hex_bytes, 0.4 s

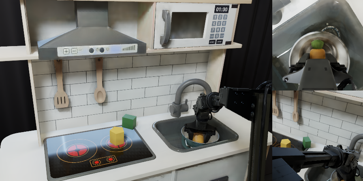R 221 445 702, 6 94 32, 98 0 -19, 36. Camera 480, 1 38 93, 100 -4 0

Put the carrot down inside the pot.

7FB805802800800800FFF
